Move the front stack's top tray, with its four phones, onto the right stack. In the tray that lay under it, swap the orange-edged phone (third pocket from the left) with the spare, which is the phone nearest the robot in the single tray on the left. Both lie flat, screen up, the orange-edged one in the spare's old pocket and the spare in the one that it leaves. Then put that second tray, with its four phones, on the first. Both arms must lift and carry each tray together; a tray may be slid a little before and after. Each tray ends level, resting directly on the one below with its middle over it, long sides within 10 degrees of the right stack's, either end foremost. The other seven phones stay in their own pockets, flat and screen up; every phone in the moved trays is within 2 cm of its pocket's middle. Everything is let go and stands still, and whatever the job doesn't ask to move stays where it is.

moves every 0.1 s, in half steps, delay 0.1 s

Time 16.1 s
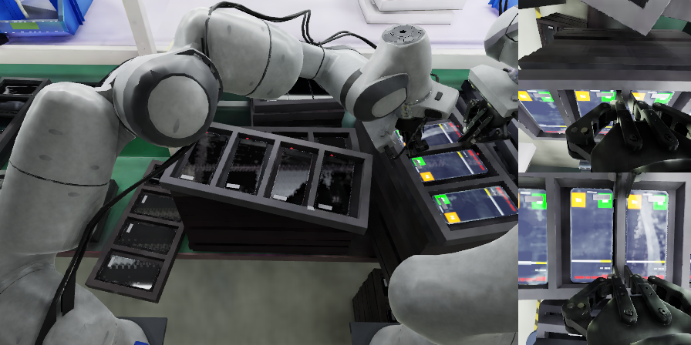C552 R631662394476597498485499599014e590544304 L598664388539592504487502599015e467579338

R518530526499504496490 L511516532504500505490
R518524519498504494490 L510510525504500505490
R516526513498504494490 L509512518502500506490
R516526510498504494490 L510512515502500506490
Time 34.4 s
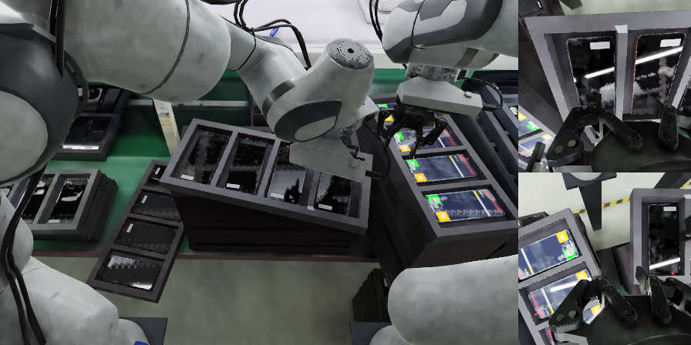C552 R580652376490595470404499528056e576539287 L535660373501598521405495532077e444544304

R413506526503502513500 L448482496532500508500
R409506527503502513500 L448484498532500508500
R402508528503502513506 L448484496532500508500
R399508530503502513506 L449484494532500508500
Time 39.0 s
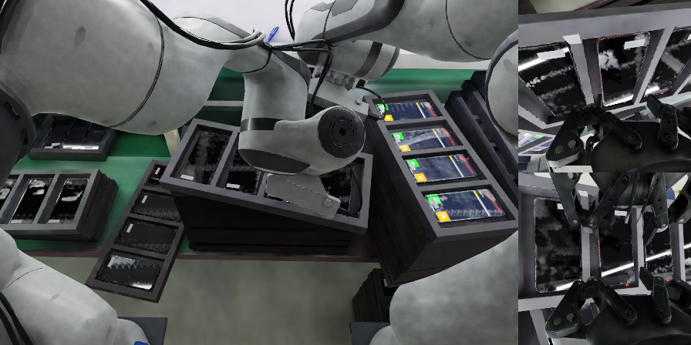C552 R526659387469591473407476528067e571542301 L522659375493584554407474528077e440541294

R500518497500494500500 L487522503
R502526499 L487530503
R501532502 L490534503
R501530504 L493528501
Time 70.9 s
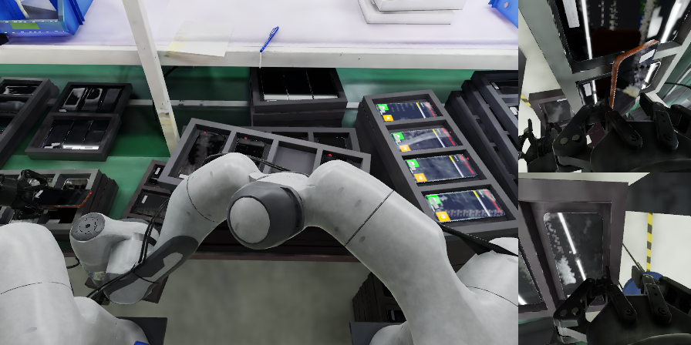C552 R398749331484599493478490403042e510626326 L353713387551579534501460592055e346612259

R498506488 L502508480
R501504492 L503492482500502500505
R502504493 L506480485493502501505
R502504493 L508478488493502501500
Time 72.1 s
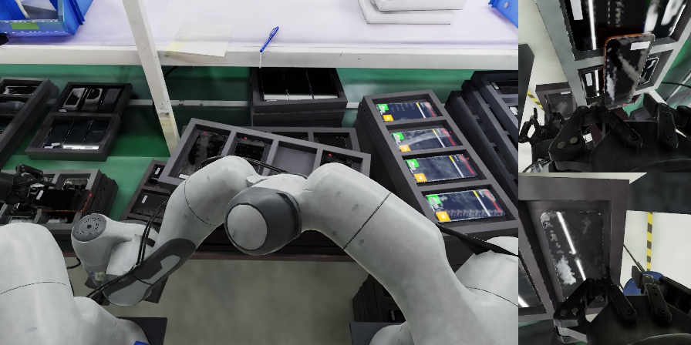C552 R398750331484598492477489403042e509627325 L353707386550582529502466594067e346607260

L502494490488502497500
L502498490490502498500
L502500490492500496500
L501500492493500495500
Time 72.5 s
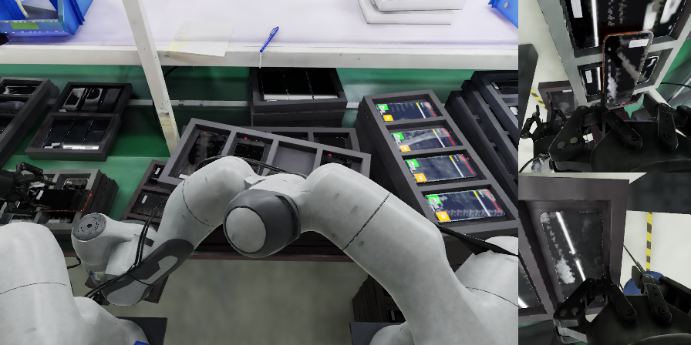C552 R398750331484598493477489403042e509626324 L354706386549583527502468595067e346605261

L501500494495500497500
hold
hold
hold
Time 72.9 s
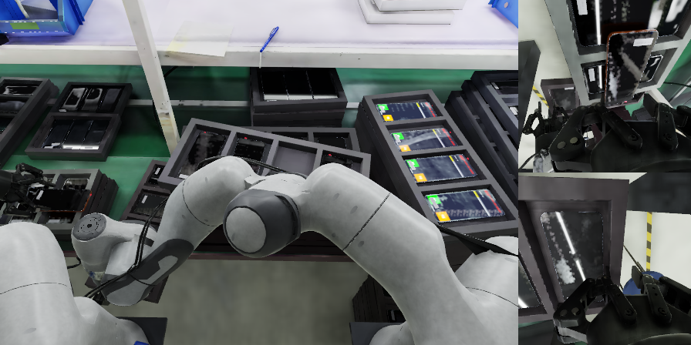C552 R398750331484598493477489403042e509626324 L354706385551583525502470596067e346604262

hold
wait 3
R503504507
R506508513
R506508521
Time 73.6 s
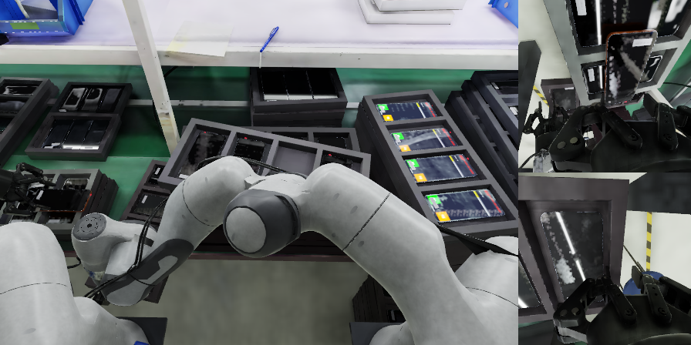C552 R398750331484598492478489403042e509626324 L354706385550583524502471596067e346604262

R508508529
R510508535
R512508544
R512508544
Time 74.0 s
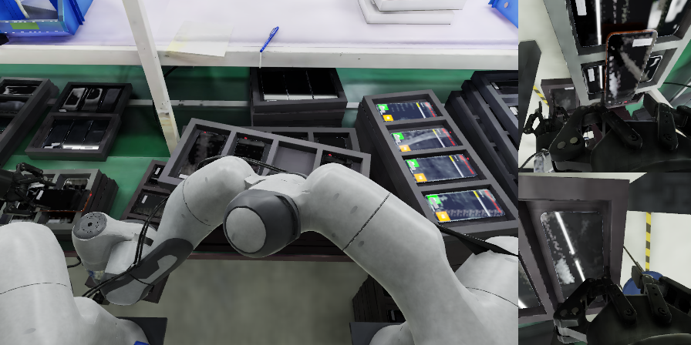C552 R398749332484598492478488403041e509626325 L354706385550583524502471596067e346604262

R513508546
R516510552
R517510553
R518510557
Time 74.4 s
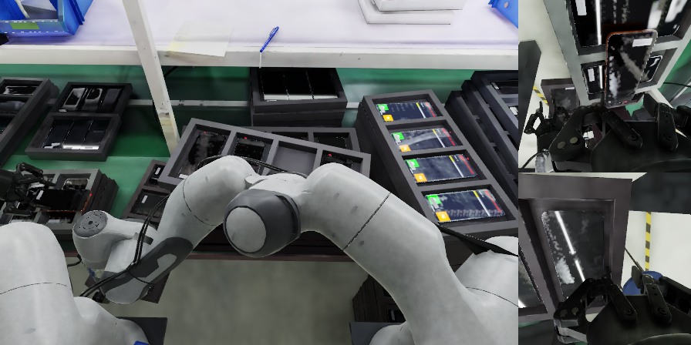C552 R398749332484598491478488403041e509626325 L354706385550583524502471596067e346604262

R519510562
R519510562e508504509
R519510559e506504508
R520512561
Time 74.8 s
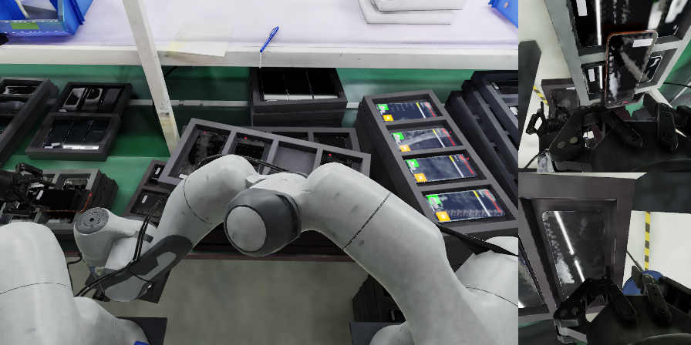C552 R398749333484598490478486403041e509626325 L354706385550583524502471596067e346604262

R520512561509500498500
R520512561509500498500
R520512561509500498500
R520512561509500498500
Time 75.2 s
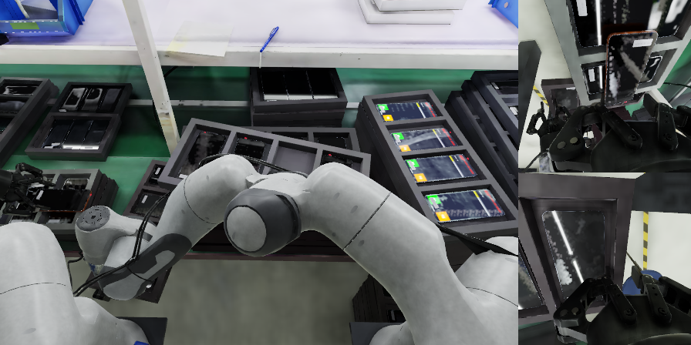C552 R398749333484598489478485404041e509626325 L354706385550583524502471596067e346604262

R520512561509500498500
R520512561509500498500
R520512561509500498500
R520512561510500497500
R511506532510500497500
R504498505510502497500
R503498500509502498500
R504496505509502498500
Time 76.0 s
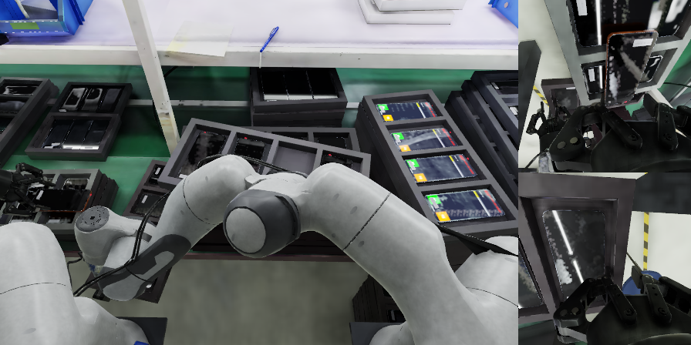C552 R397749333484598490479486403041e509626324 L354706385550583524502471596067e346604262

R506494511506504498500
R507492505506504498500
R503492497504504499500
R502492486
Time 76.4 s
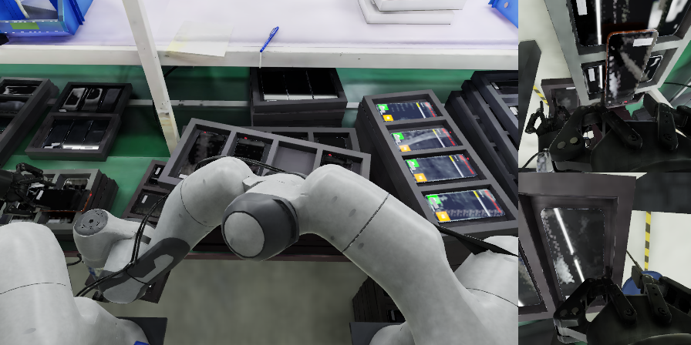C552 R397749332483598491480488403041e508626323 L354706385551583524502471596067e346604262

R502492478
R505494483505504496500
R507496487
R507500487
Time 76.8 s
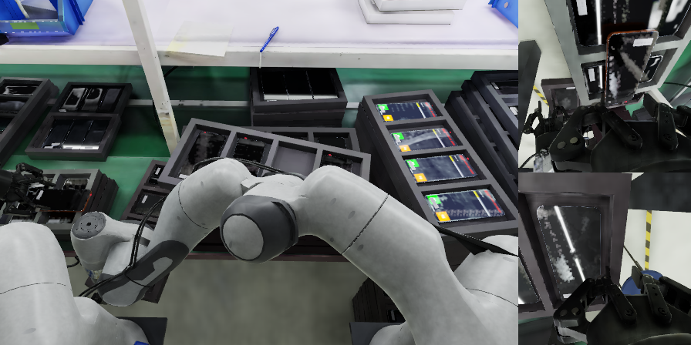C552 R396749331483598492479489403042e508626323 L354706385551583524502471596067e346604262

R508502488
R508508491
R508512494
R509514498
R508514501
R511514507
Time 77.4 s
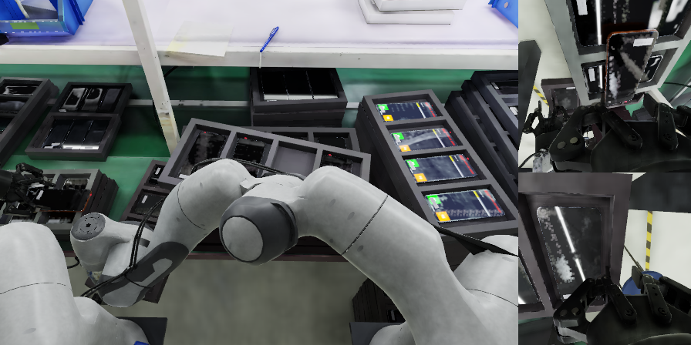C552 R397750331484598493480489403042e507626322 L354706385551583524502471596067e346604262

R511514514
R509512521
R510508528
R512508534
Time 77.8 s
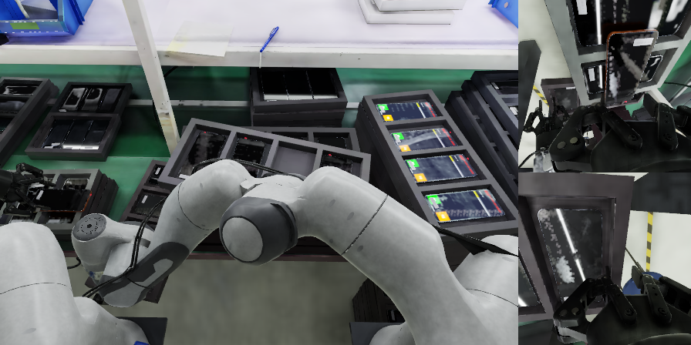C552 R397750332484598493479490403041e508626322 L354706385551583524502471596067e346604262

R514508543
R514508543
R515508547e506506508
R516510552e508506509
R517510553
R518512557
R520512563
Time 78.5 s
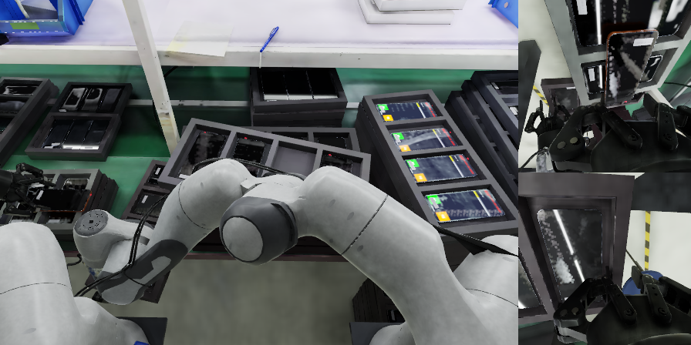C552 R397750332484598490478487403041e508626323 L354706385551583524502471596067e346604262

R520512563
R521512565506500498500
R521512568506500498500
R521512568506502498500
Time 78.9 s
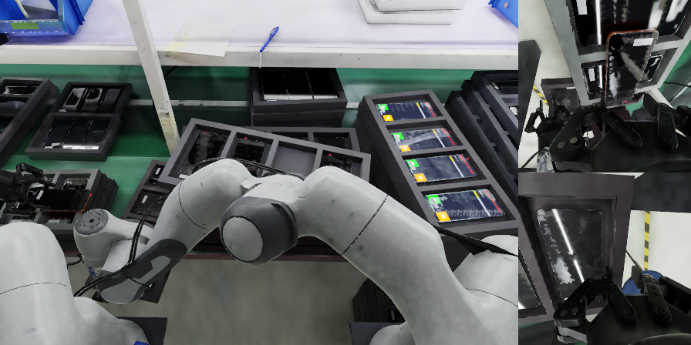C552 R397750332484598490478486403041e508626323 L354706385551583525502471596067e346604262

R521512568507502499500
R521512568507502499500
R521512568507502499500
R521512568507502499500
R521512568507502499500
R521512568507502499500
R521512568507502499500
R522510569507502499500
R521508571507502499500
R522508572507502499500
R523508574507502499500
R523508574507502499500
R523508574507502499500
R523508574507502499500
R523508574507502499500
R523508574507502499500
R523508574507502499500
R523508574509500498500
R523508574509500498500
R522510572509500498500
R522510572509502498500
R523508574509502498500
R524506575509502498500
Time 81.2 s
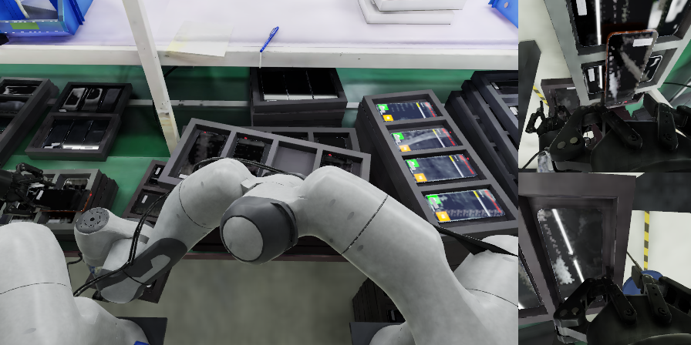C552 R397750333483598490478486403041e508626323 L354706385550583525502471596067e346604262

R524506575506500498500
R500500500500500500500
R500500500
R502500499
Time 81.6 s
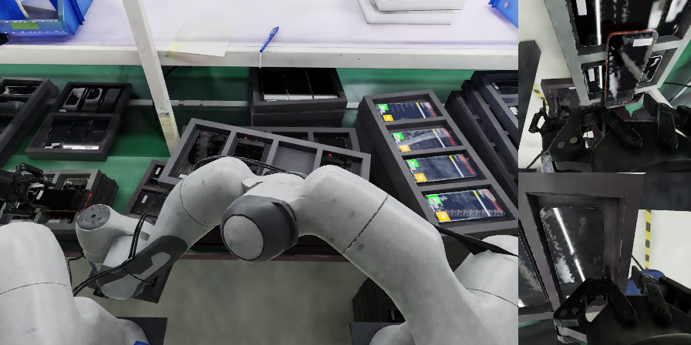C552 R397749335483598490478487403041e508626323 L354706385550583525502471596067e346604262

R502498499
R502496496
R503496495
R505494493
R505492493
R507492492
R507490489
R507490489
R512490486503500497500 L505498491500502503500
R516490482506502498500 L511498481
R515484480506502498500 L525494454502504509500
R514480479505502496500 L535490431504506512500
R514480479 L532488431503506513500
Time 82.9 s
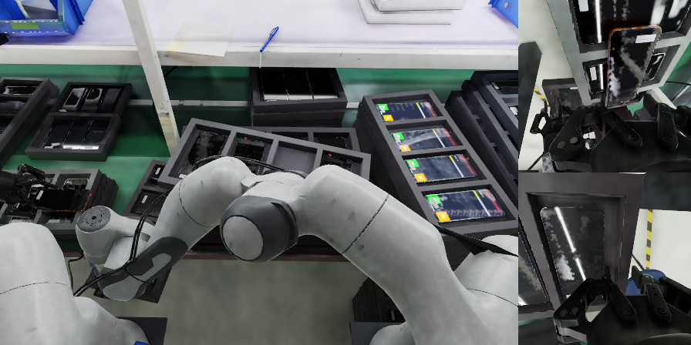C552 R397749335483598492479489403041e508625323 L356707382549583525504469595067e348603258

R514478479 L537484419503506516500
R515480478 L539480415502506519500
R517482476 L544480408501508520500
R517480476501502494505 L549482402501510520500
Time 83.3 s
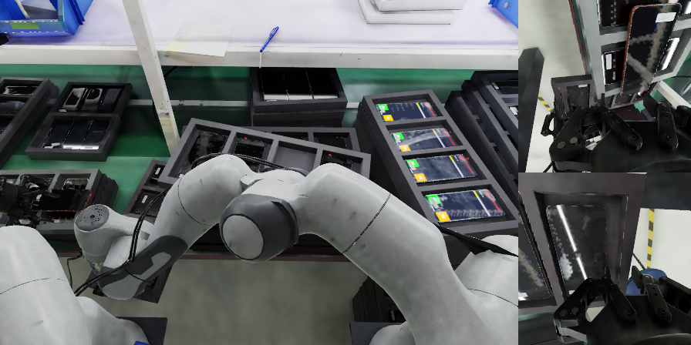C552 R397747336483598493479489403041e508623323 L362705372544585527509466593067e353599248

R518476478502502496505 L550484396499510521500
R518474478 L548486400499508521500
R522466485507504497510 L554504408501508520500
R524460491513504497510 L559522414499508518500e556446461
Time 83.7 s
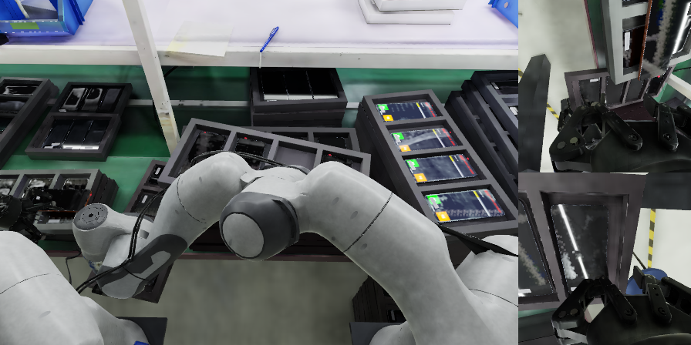C552 R397746337483598494479491403048e508622323 L368704362539588528515464592067e360594239

R524464491513504497507 L551526433498506514500
R527468496519502498511 L552546453496502508500
R530472502524502498511 L549562468495498504500
R533478507526502500511 L548572477493498503500
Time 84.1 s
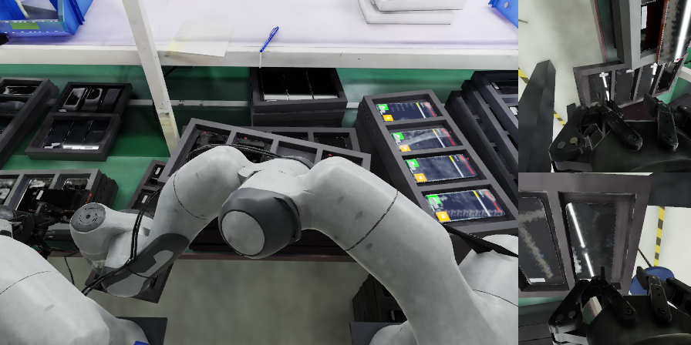C552 R397742341482598503479499402059e507617323 L376708353534589529521463590067e365591234

R535482508528502500510 L550580486493496501500
R535484508528504500500 L549584491493496501500
R536486510528504500500 L547586495493496501500
R532490502523504500500 L538586500493496501500
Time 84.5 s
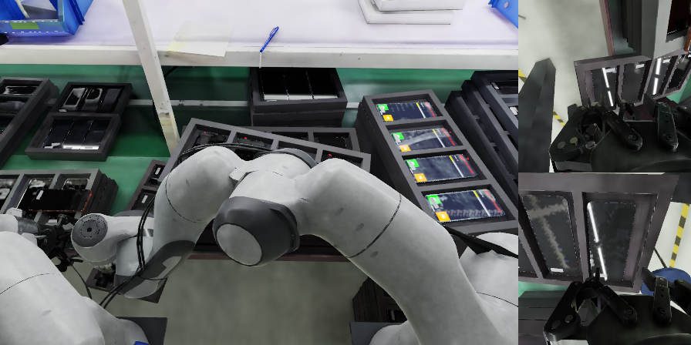C552 R399740347480596520480516403072e505612319 L386720350533590528522464590067e360595239

R530496496517504499500 L528582503496494501500
R529500492512504498500 L518574506497494500500e465572523
R530502489507504499500 L512564506497494500500
R527504483 L505556506496494498500
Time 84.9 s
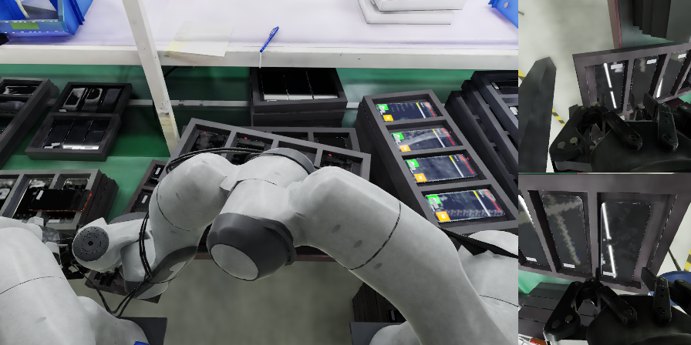C552 R400740350479593529480525405072e504610315 L392729350533590527523464590067e355601243

R525504480 L499550506496494498500
R524504476 L495546504496494501500
R523506474 L491542502496494501500
R523506474 L493538501494494502500
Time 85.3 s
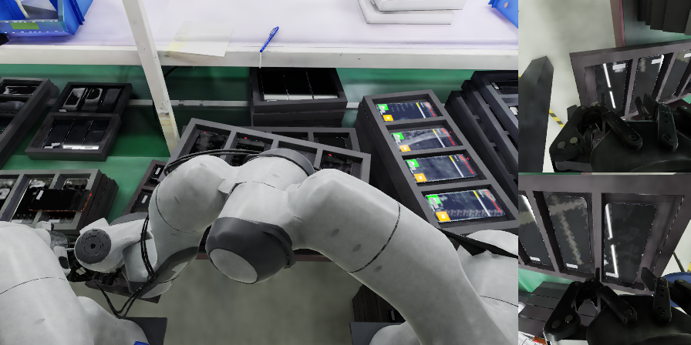C552 R401740351479593531480527406072e503610315 L393734351534590528523463590067e353607243

R522506472 L492534499493494501500
R522506472 L490534500493494501500
R522506472 L489534499493494501500
R522506472 L488530497494496502500
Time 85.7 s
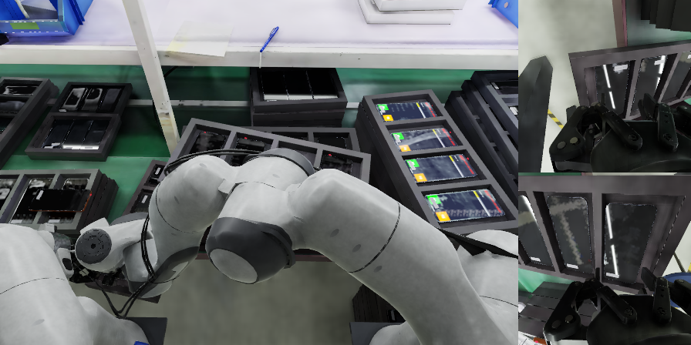C552 R401740352479593531480527406072e503610315 L394736351534590528522463590067e353610243

R522506472 L488526497494496502500
R520504474 L488522497494496502500
R516500482 L488518497493496501500
R511498488 L488518497493496501500
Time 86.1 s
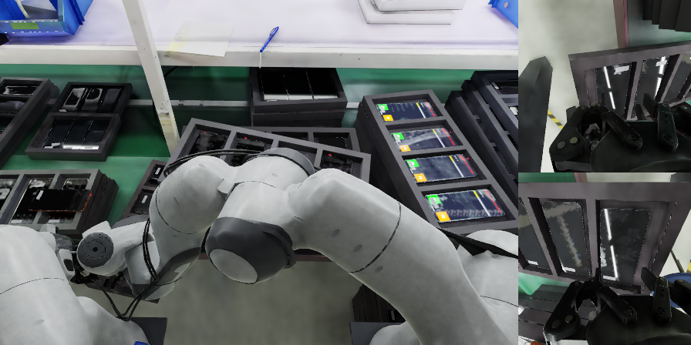C552 R402741349479593530479526406072e503609314 L394737351534590528522463590067e353611243

R506496495 L489518496493496501500
L492516496493496501500
L495510497
L497506497
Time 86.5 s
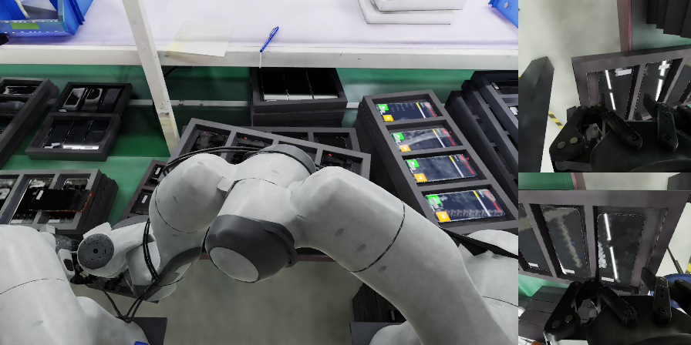C552 R404740348480593530478525406072e504607314 L393739351533590527521465591067e352612245

R498504501
R498504501
R497504503
R497504503
